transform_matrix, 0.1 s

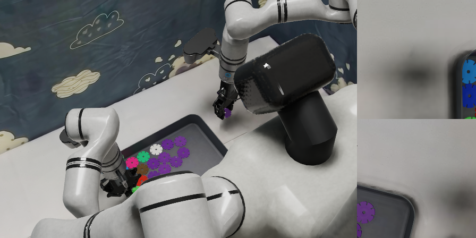R 325 -146 62, 0 1 -100, 27 -96 -1, 29. L 284 176 30, 1 -14 -99, -2 -99 14, 3. Camera -178 343 1019, 47 -32 -82, -56 -83 0
right matrix: 0.963 0.271 -0.004 0.325 0.271 -0.963 0.008 -0.146 -0.001 -0.009 -1.000 0.062; gripper: 0.029
left matrix: 1.000 -0.020 0.005 0.284 -0.019 -0.990 -0.142 0.176 0.008 0.142 -0.990 0.030; gripper: 0.003

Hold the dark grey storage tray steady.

right matrix: 0.967 0.255 -0.004 0.334 0.255 -0.967 0.000 -0.176 -0.004 -0.001 -1.000 0.054; gripper: 0.022
left matrix: 1.000 -0.021 0.006 0.284 -0.019 -0.989 -0.144 0.176 0.009 0.144 -0.990 0.030; gripper: 0.000
